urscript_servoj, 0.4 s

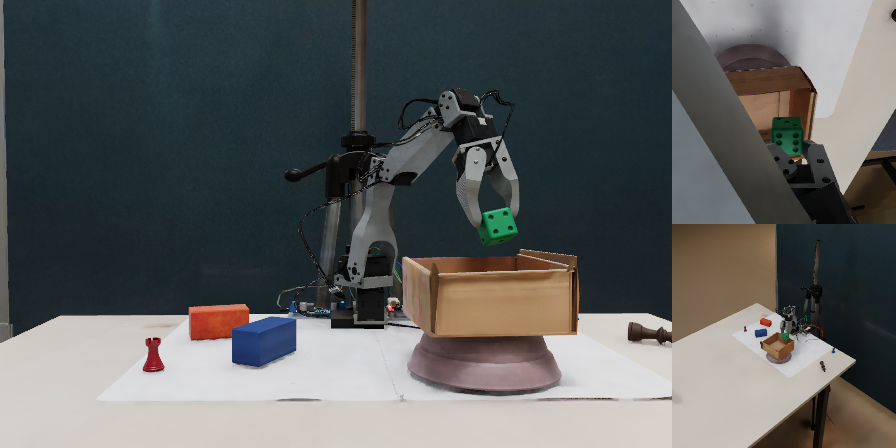R joints -37 16 -50 100 -212, 135 94 129, 34 26 -91, -13 97 23, 24. Camera 635 -29 141, -100 -1 -5, -1 100 0
servoj([-0.6473, 0.2837, -0.8753, 1.7369, -3.6918])
rq_move(176)

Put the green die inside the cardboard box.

servoj([-0.6441, 0.4957, -0.8661, 1.8320, -3.6746])
rq_move(255)
